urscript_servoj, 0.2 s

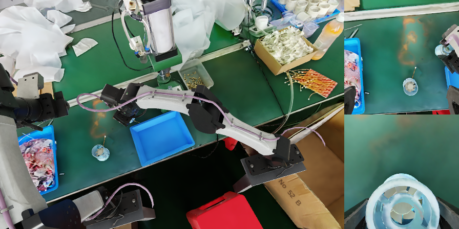R joints 57 154 142 -54 6 12, 351 188 41, 32 28 -91, 69 -73 2, 61. L joints 12 74 92 -79 5 11, 275 353 312, 49 1 -87, -1 -100 -1, 90. Camera -110 30 809, 46 -3 -89, -26 -96 -10
servoj([0.9868, 2.6841, 2.4740, -0.9366, 0.1094, 0.2025]) # right
rq_move(81) # right
servoj([0.2076, 1.2913, 1.5990, -1.3791, 0.0923, 0.1973]) # left
rq_move(0) # left

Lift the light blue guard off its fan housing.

servoj([0.9860, 2.6253, 2.4482, -0.9119, 0.1121, 0.2003]) # right
rq_move(83) # right
